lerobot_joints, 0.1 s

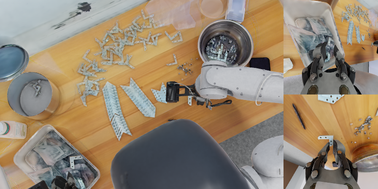R joints -51 -24 24 -118 -38 -7 71, 267 -253 47, 1 5 -100, 87 -49 -1, 10. L joints 146 -89 -109 -136 50 -17 -33, 207 265 125, 72 -26 -64, 3 -92 40, 19. Camera 172 14 1285, 14 -7 -99, -44 -90 0
{"right_j1.pos": -51.3, "right_j2.pos": -24.4, "right_j3.pos": 24.2, "right_j4.pos": -117.6, "right_j5.pos": -38.3, "right_j6.pos": -6.8, "right_j7.pos": 71.4, "right_grip.pos": 8, "left_j1.pos": 146.3, "left_j2.pos": -89.0, "left_j3.pos": -108.6, "left_j4.pos": -136.0, "left_j5.pos": 50.3, "left_j6.pos": -17.3, "left_j7.pos": -32.9, "left_grip.pos": 16}

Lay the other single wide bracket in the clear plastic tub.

{"right_j1.pos": -51.0, "right_j2.pos": -25.7, "right_j3.pos": 25.7, "right_j4.pos": -117.9, "right_j5.pos": -36.1, "right_j6.pos": -5.6, "right_j7.pos": 68.9, "right_grip.pos": 0, "left_j1.pos": 147.6, "left_j2.pos": -89.2, "left_j3.pos": -109.0, "left_j4.pos": -135.4, "left_j5.pos": 45.5, "left_j6.pos": -22.1, "left_j7.pos": -30.2, "left_grip.pos": 16}
